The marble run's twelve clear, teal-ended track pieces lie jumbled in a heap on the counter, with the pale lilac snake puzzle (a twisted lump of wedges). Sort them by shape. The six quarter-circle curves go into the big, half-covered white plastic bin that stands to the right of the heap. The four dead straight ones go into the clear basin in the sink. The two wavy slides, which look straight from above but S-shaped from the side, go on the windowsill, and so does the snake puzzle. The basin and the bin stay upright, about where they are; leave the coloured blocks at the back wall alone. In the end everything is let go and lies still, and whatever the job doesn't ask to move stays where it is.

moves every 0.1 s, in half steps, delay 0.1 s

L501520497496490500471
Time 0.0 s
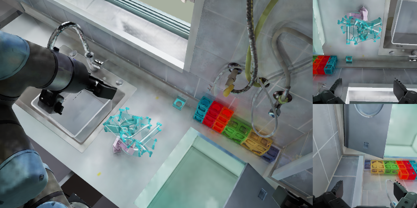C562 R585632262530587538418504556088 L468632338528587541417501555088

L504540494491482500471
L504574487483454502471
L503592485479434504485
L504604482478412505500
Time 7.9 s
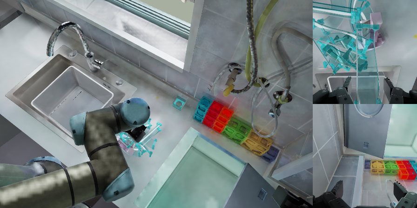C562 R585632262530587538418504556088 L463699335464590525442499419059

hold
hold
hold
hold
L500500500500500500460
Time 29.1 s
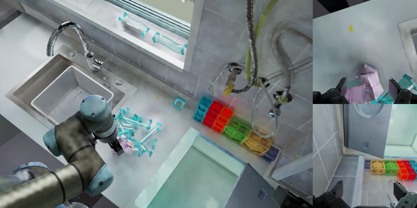C562 R585632262530587538418504556088 L463719323500600500439500579075

L498504501
L500504500
L500506500
L500506500
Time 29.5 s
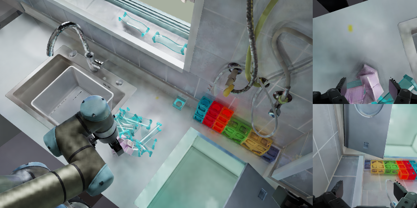C562 R585632262530587538418504556088 L462719323500600500439500579075

L500506500
L500506500
L500506500
hold
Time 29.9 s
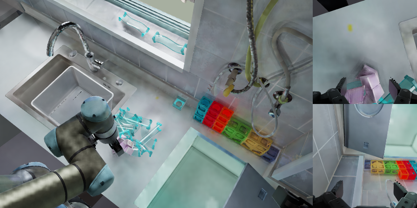C562 R585632262530587538418504556088 L462720323500600500439500579075

L500504500
L500504500
L500506500
L500506500
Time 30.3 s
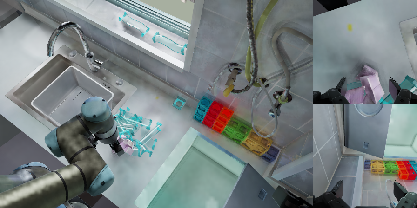C562 R585632262530587538418504556088 L463721323500600500439500579075

L500506500
L500506500
L499506498
L499504498
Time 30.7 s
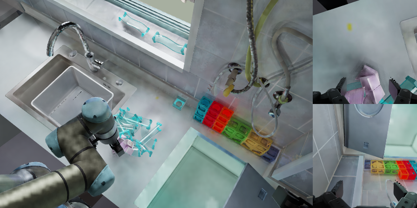C562 R585632262530587538418504556088 L463722323500600500439500579075

L500504500
L500504500
L500506500
L500506500
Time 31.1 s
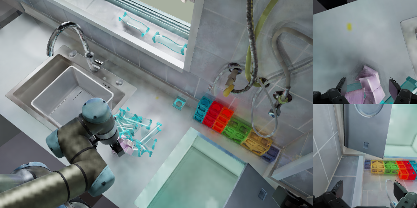C562 R585632262530587538418504556088 L462723323500600500439500579075

L500506500
L500504500
L500504500
L500504500
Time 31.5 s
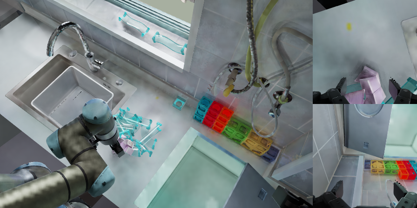C562 R585632262530587538418504556088 L462724323500600500439500579075

L500504500
L500504500
L500506500
L500506500
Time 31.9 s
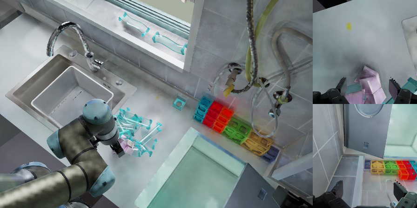C562 R585632262530587538418504556088 L463725323500600500439500579075

L500506500
L500506500
L497506499
L497504499
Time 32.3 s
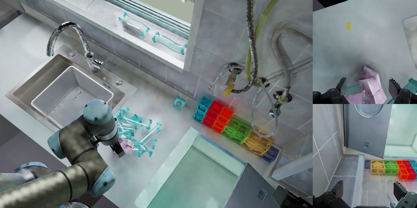C562 R585632262530587538418504556088 L462726323500600500439500579075

L500504500
L500504500
L500506500
L500506500
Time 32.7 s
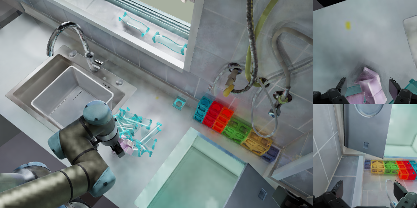C562 R585632262530587538418504556088 L462726323500600500439500579075

L500506500
L500506500
L500506500
L500504500
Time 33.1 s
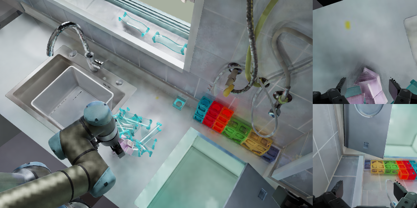C562 R585632262530587538418504556088 L462728323500600500439500579075

L500504500
L500504500
L500506500
L499506498
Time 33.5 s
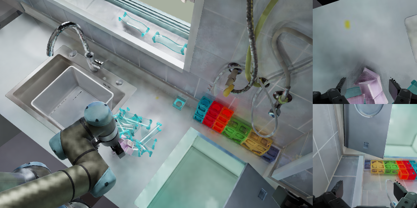C562 R585632262530587538418504556088 L463728323500600500439500579075

L499506498
L500506500
L500506500
hold
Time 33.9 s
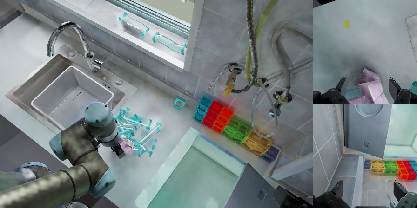C562 R585632262530587538418504556088 L462729323500600500439500579075

L500504500
hold
L500506500
L500506500
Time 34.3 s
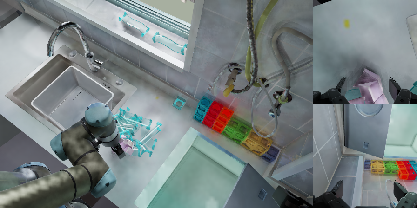C562 R585632262530587538418504556088 L462730323500600500439500579075

L500506500
L500504500
L499506498
L499504498
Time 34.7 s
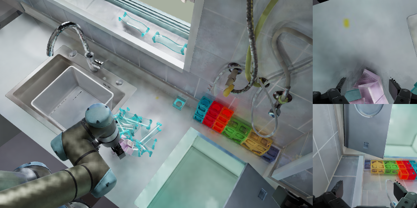C562 R585632262530587538418504556088 L462731323500600500439500579075

L500504500
L500504500
L500506500
L500506500
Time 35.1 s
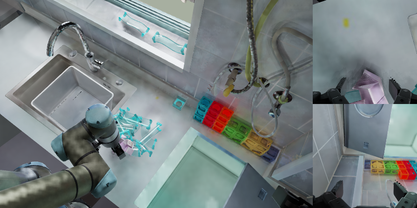C562 R585632262530587538418504556088 L462732323500600500439500579075

L500506500
L500506500
L500506500
hold
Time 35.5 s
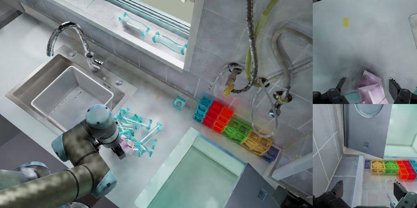C562 R585632262530587538418504556088 L462733323500600500439500579075

L500504500
L500504500
L500506500
L500506500
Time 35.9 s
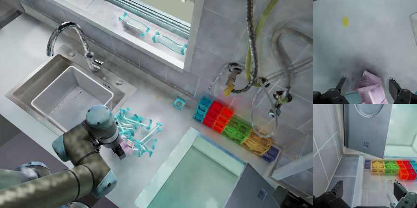C562 R585632262530587538418504556088 L463734323500600500439500579075

L499506498
L499506498
L500504500
L500504500
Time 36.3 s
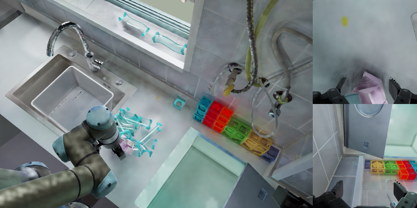C562 R585632262530587538418504556088 L462735323500600500439500579075

hold
hold
hold
hold
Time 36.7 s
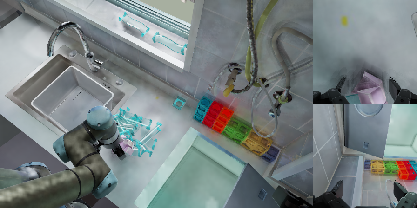C562 R585632262530587538418504556088 L462735323500600500439500579075

L500500500500500500460
L500500500500500500460
L500498500500500500460
L500498500500500500460
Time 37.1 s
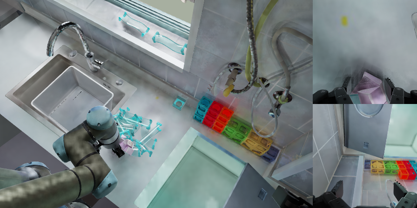C562 R585632262530587538418504556088 L462735323500600500439500579054

L500498500500500500460
L501498502500500500460
L501498502500500500460
hold
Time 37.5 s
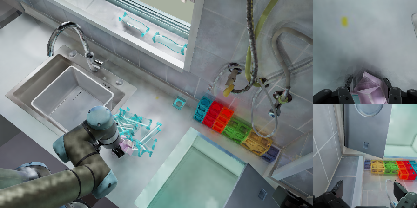C562 R585632262530587538418504556088 L462735323500600500439500579053

L504486494
L507474487
L512450480
L514436475
L511406483
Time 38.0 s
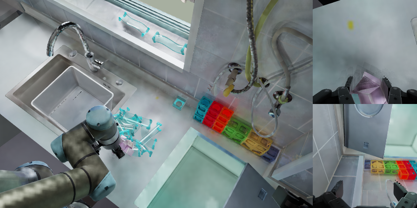C562 R585632262530587538418504556088 L464727320500600499439500579053

L505386493
L503398501
L500426500
L500466500
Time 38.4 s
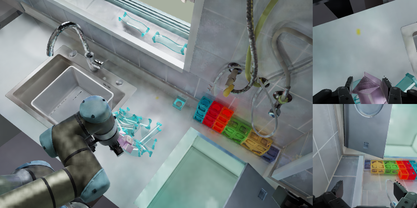C562 R585632262530587538418504556088 L464710318500600499439500579053

L501484502
hold
hold
L496492522
L491484545501500502490
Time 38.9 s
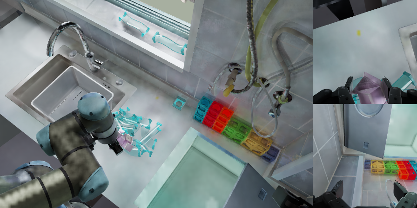C562 R585632262530587538418504556088 L464708319500600500439500579053

L484470587502502504490
L477462613505502506490
L470456639505504506490
L468454644505504509490
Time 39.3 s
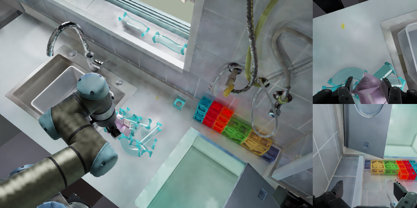C562 R585632262530587538418504556088 L461702338497600502440497580053

L468452649505506509490
L470450648505506511490
L470452648505506511490
L470452648505506511490
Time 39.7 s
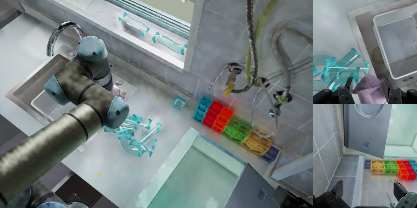C562 R585632262530587538418504556088 L455692366491599506443490582053

L468452649505508511490
L468450649506508512490
L468452649506508512490
L470452648506506512490
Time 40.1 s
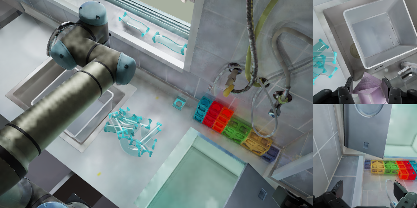C562 R585632262530587538418504556088 L450683393484598510448483584053

L470452648506506512490
L470452648506506512490
L470454648505508511490
L468452649505508511490
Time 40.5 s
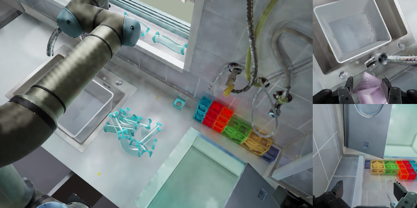C562 R585632262530587538418504556088 L444674421478596515453476585053

L469456651504506512490
L468458649504504512490
L470468648503504510490
L468474644504504507490
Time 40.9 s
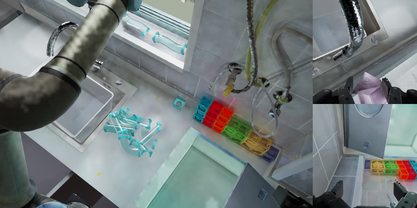C562 R585632262530587538418504556088 L439666448472594519458470586053

L471502627501504506490
L475522609501504506490
L484552569
L490566541
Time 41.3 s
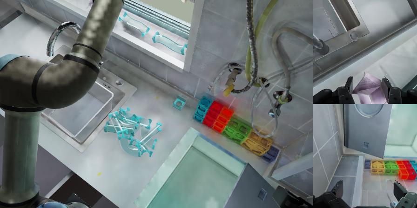C562 R585632262530587538418504556088 L434668469469593521462468587053

L495562512
L498546505
L499522498
L500504500
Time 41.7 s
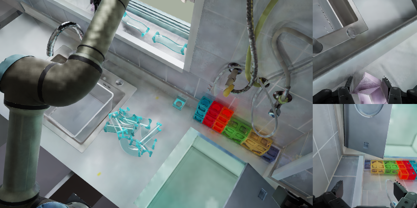C562 R585632262530587538418504556088 L434678471469593520462468587053

L500496500502500499526
L500496500502500499526
L499498498500500500526
L499496498500500500522
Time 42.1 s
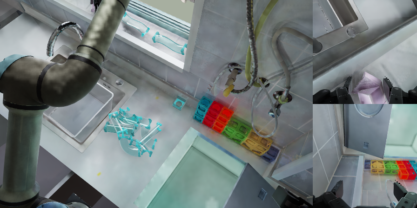C562 R585632262530587538418504556088 L434677471469593521462468587069

L499498498500500500510
hold
hold
hold
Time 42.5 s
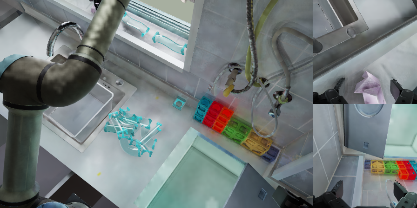C562 R585632262530587538418504556088 L434677471469593521462468587079

hold
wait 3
L502484499
L505468497
L514444484
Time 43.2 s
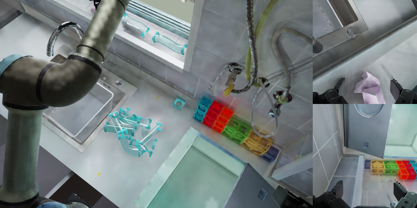C562 R585632262530587538418504556088 L434674470469593521462468586079

L522438473499498498500
L537450436500496496500
L544464410500496491500
L555496375499494489462
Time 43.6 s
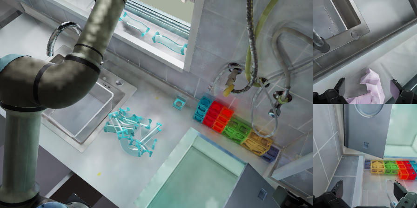C562 R585632262530587538418504556088 L439666460471594520459469586079

L559510369500492487462
L562530358499490485462
L562534361498490483476
L560540362497488481490
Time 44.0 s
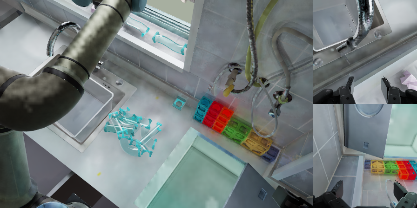C562 R585632262530587538418504556088 L449669435479596518452474584040

L560542362496488479500
L560544362496488479500
L560546362496488479500
L560548362496486479500
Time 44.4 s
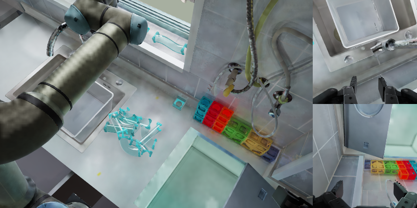C562 R585632262530587538418504556088 L460678410490598514442483580041

L560550362494486479500
L559552364494486479500
L559554364494488479500
L557558365494488480500
